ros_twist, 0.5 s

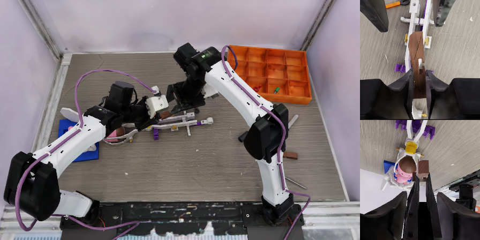R 323 27 198, 2 34 -94, -92 -37 -15, 43. L 305 85 148, 35 -71 -62, -94 -31 -17, 16. Camera -162 -9 962, 49 1 -87, -1 -100 -2

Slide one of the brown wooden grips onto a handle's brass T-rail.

right_twist: {linear: {x: -0.005, y: 0.019, z: -0.039}, angular: {x: -0.03, y: -0.03, z: -0.02}}
right_gripper: {position: 0.042}
left_twist: {linear: {x: 0.000, y: 0.000, z: 0.000}, angular: {x: 0.00, y: 0.00, z: 0.00}}
left_gripper: {position: 0.000}
